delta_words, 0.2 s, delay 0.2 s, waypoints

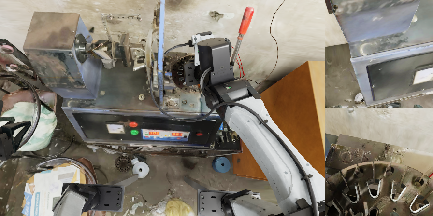R 102 542 302, -12 70 71, 98 -3 19, 16. L -357 471 97, 17 75 64, 97 -1 -25, 42. Camera 710, 0 96 28, 100 0 0

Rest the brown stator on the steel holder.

R left 4 down 15 away 3 tipnear 1 close 16 L right 0 tipnear 1 close 1
